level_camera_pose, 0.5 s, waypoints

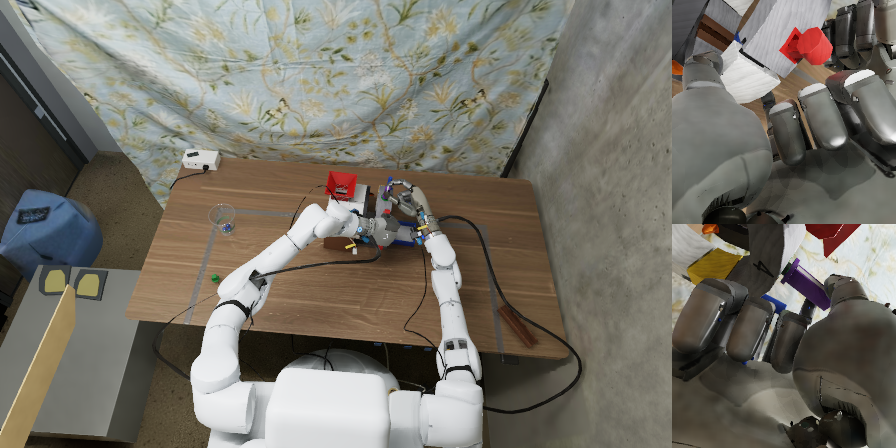R 181 1069 819, -95 3 31, -31 -3 -95, 15, tips -32 -160 231, -31 -184 232, -9 -152 134, 12 -153 130, 32 -157 124. L 166 1174 740, 11 57 81, 98 7 -18, 46, tips -57 142 228, -58 200 230, -23 155 127, -2 156 126, 18 164 119. Camera 1329, 1 84 54, 100 -1 0
R545767455405503531469497405015t500500500i500500500m500500500r500500500l500500500 L541794435511557581598507482046t500500500i500500500m500500500r500500500l500500500

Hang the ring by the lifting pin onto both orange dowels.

R546767455405503531469496405000 L542793436511559580598507482000
